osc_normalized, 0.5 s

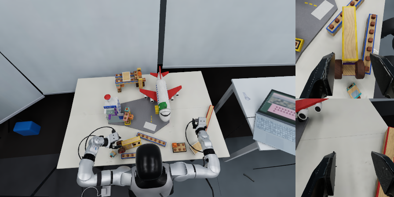R 334 -365 123, 90 -11 -42, -12 -99 -1, 51. L 213 177 167, 14 -70 -70, -98 -21 1, 51. Camera -83 6 1153, 52 -3 -85, -9 -100 -2

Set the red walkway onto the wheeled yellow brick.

[-0.081, -0.244, -0.156, 0.014, 0.057, -0.315, -0.29, 0.000, 0.000, 0.000, 0.000, 0.000, 0.000, -0.29]
